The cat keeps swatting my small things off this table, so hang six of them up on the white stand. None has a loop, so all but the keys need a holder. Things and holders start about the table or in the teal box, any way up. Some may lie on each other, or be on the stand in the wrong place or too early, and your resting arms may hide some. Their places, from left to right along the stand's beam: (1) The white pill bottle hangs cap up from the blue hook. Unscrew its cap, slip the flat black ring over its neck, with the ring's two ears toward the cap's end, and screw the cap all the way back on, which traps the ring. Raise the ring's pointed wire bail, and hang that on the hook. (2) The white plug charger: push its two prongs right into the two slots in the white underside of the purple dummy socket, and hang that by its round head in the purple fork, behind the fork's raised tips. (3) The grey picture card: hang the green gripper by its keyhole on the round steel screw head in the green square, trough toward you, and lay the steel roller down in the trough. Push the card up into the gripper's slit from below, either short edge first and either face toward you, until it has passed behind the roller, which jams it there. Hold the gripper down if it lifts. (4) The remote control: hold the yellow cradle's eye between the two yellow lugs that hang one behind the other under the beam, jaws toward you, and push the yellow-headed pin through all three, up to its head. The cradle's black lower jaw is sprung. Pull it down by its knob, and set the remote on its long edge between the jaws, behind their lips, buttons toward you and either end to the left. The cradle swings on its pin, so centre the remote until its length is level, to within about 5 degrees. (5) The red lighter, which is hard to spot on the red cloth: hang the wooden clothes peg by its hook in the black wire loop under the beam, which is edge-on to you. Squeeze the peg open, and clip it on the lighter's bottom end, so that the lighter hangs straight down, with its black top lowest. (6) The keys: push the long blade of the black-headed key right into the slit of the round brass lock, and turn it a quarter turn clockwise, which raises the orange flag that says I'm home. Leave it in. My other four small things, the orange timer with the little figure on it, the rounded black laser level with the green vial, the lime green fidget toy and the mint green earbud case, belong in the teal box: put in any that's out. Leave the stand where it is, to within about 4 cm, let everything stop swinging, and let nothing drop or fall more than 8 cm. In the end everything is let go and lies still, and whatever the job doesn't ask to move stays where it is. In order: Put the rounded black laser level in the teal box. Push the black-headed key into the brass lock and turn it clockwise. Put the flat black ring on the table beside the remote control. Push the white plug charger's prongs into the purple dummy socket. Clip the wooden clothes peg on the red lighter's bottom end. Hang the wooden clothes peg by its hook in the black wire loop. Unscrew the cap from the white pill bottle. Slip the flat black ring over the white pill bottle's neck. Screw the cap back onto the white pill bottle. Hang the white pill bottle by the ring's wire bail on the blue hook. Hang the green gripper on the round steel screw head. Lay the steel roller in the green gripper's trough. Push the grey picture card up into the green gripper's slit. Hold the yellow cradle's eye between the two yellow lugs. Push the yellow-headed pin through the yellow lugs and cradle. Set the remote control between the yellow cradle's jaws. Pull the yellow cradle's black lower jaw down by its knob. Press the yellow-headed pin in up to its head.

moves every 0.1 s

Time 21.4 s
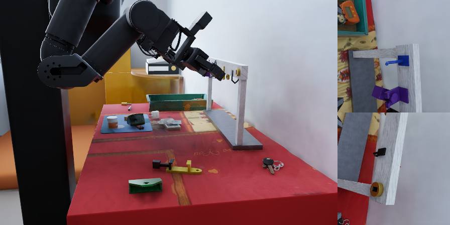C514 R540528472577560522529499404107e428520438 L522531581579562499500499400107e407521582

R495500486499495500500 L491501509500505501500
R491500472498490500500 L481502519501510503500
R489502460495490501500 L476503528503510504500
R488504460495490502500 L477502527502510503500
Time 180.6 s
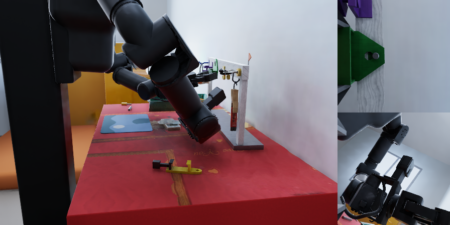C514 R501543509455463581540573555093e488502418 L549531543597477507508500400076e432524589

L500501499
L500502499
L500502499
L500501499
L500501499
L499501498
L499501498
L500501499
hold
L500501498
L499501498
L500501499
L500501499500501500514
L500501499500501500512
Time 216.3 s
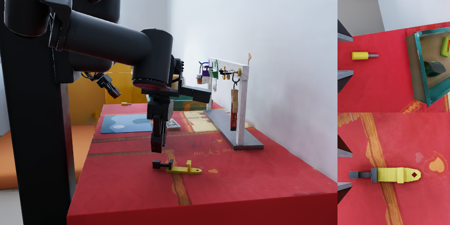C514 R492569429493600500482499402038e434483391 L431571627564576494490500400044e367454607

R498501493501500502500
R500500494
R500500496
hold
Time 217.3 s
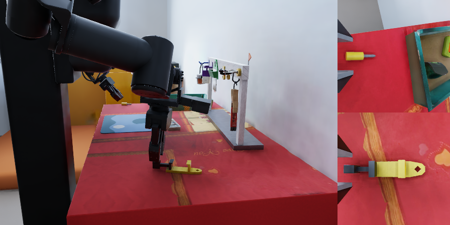C514 R491575427491600501482499402038e435484392 L435575627564576494491500400044e368458608

R501512501 L508510499
R501510501500500501500 L507508499
R501508501 L506507499
R502506501 L505506500
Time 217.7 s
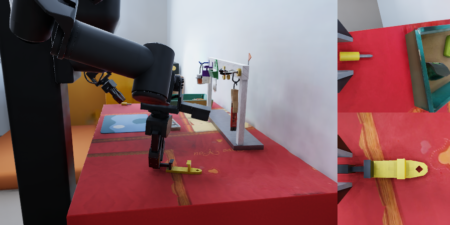C514 R491579427490600501482499402038e436486393 L437578627564576494491500400044e369462609

R501505501 L504505500
R501505501 L503505500
R501506501 L504505499
R501505501 L504505499
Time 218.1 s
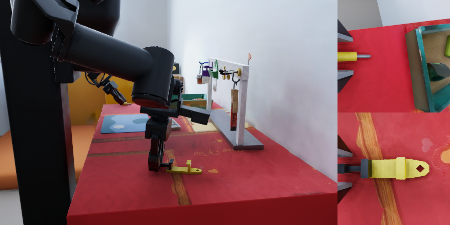C514 R491581427490600501482499402038e436487393 L439580627564576494491500400044e370463609

R502503502500500499462 L502503499500500500460
R502501501500500499462 L500502500500500500460
R502500502501500500475 L500501500500500501470
R502499501501500500486 L500500500500500501487
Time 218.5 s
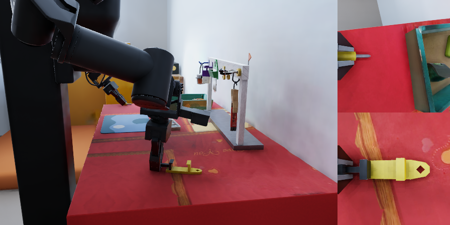C514 R491582427491600501482499402014e436488393 L439580627564576494491500400014e370464609

R502499501500500500486 L500500500500500500487
R501499501500500499486 L500500500500500500487
hold
hold
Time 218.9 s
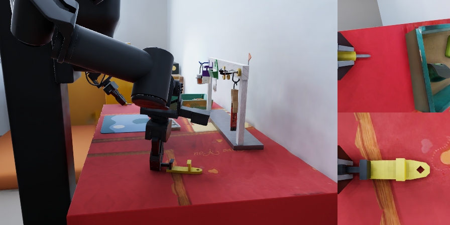C514 R491582427491600501482500402014e436487393 L439580627564576494491500400014e370463609

hold
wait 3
L498485499
L496471499
L496478501
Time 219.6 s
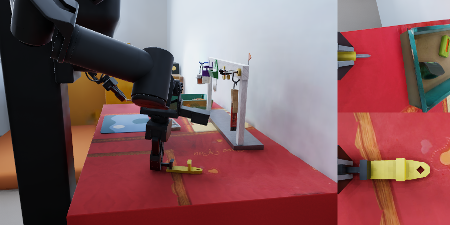C514 R491582427491600501482500402014e435488393 L439574626564577494491500400014e369458609

L504482492498500500490
L514479483495499500490
L514480484496500500490
R500490500 L516486481496500500490
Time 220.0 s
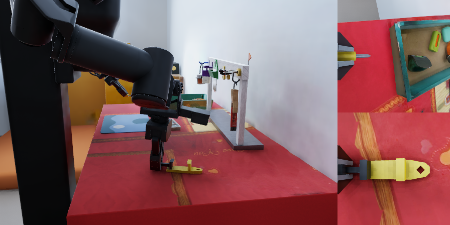C514 R491581427491600501482500402014e435487393 L443567621564576490492494401014e369451610

R501480500 L520490476494499500490
R501476499 L525490472493499499490e500500501
R500486499 L515493484496500499490e499501499
R504490506499499497490 L516492485496500499490
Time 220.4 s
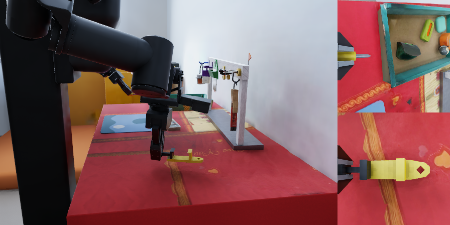C514 R492574428492600501482500402014e434484392 L450564612564576485493486401015e370450611

R509487513499499493490 L520492479494499500490
R511484517500498491490 L526490473493499499490
R506490510500499495490 L516493484496500499490
R508496513500499494490 L516493483496500499490
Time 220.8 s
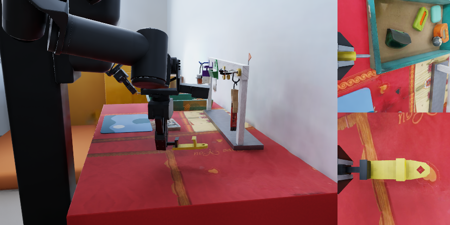C514 R495569433502600500484500401014e431486394 L457561604564574480494479402015e371451613

R512499519500499490490 L520492478494499500490
R514499526501498488490 L526489472493500499490
R509499517501499493490 L517493483496500499490e500508500
R509499517500499493490 L516493483496500499490e500510499
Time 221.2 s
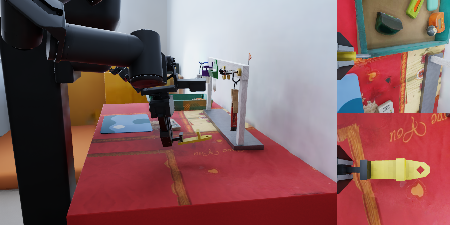C514 R500569440516599499486502401014e427490397 L465558595564573475495472404015e373454615

R514499520499499490490 L520492478494499500490
R514499527501498489490 L526489472493499499490
R509499517501499493490 L517493483496500499490
R508499517501499493490 L516493482496500499490
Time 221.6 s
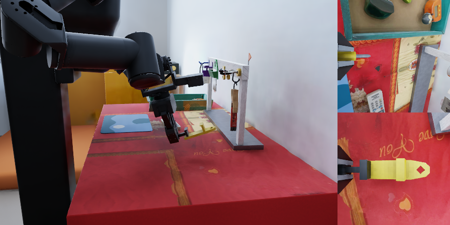C514 R505569447529596499488503401014e425495402 L472555587564571471497465407015e375458617

R514499520500498489490 L520492477494499500490
R514499526500498488490 L525489472493500499490
R508499517500499494490 L516493483496500499490e504515502
R507499518501499494490 L516493483495500499490e504517500
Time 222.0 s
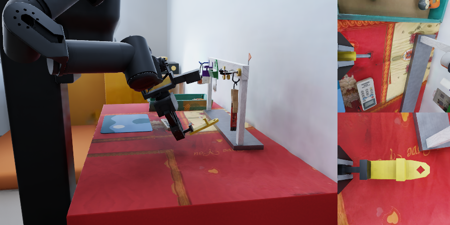C514 R510569454541591499490503401014e423498406 L479553578564569466498457410015e378464619

R514498520500498489490 L521492477494499499490
R513499527501498489490 L526489473493499498490
R507500517501499494490 L516492482495500499490
R507500517501499493490 L516493483496500499490
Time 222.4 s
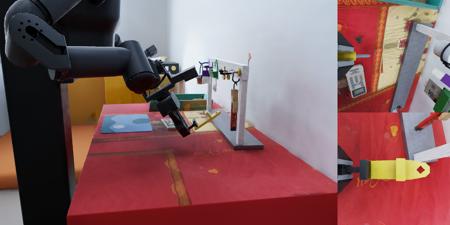C514 R514569461553585500492505400014e421502410 L486550570565566462499451413015e382472621

R513499520499499489490 L521492477494499500490
R512500527500498490490 L525489472493500499490
R508501517501498494490 L517492483496500499490
R508501516500499493490e498508512 L516492482496500499490
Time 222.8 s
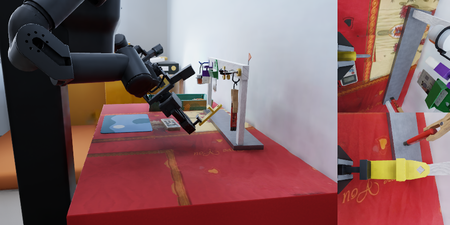C514 R519568468564576500495504400014e421505414 L494547562565563458500444417015e388480623

R513500519499499490490e498511516 L521491476494499499490
R512500527501498490490 L525489472493499499490
R508500516500499494490 L516494484495500499490
R508501517500499493490 L517493484495500499490
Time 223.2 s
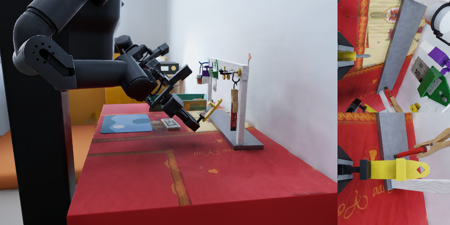C514 R524568476574567500497504400014e421509420 L501544553566559453500438422015e394489621

R514499520500499489490 L521493478494499500490e513531485
R513501526500498489490 L526489473493499499490e517537481
R508501516500498494490 L517493484496499499490
R508501516500498494490 L517493484496499499490
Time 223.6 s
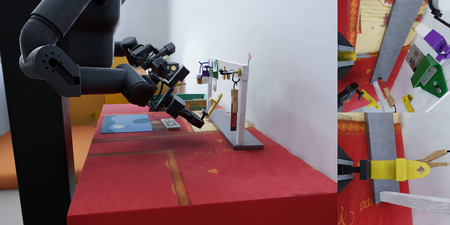C514 R528567483582557502499504400014e422513425 L508541545567556450501432426015e400500616

R513499519499499490490 L521493478494499500490
R513501525500498489490 L525489473492499499490
R508501516500499493490 L516493484495499499490
R509501515500499493490 L516493483496499500490
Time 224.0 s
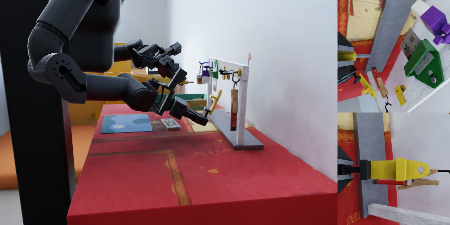C514 R532567490589545503501504400014e425516430 L516538536567552447502427432015e406509610

R513499520500498490490 L521493477494499500490
R515501525499498489490 L525489472492499499490
R509501516499499493490 L515494484496500500490
R509501516500499493490 L515493483496500500490
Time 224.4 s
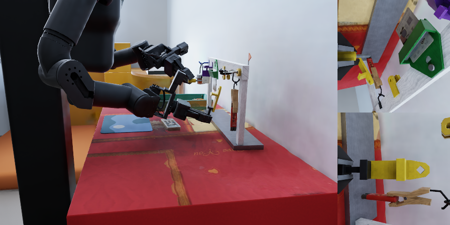C514 R537567497594533504503502400014e429520437 L523535528568547444503422438015e413516602

R513499520500499490490e521509513 L521493478494499500490e518517474
R514500523500498490490e526510513 L523491474493499499490
R511499516499498493490 L516494484496499500490
R508500512499499494490 L512495487496499500490
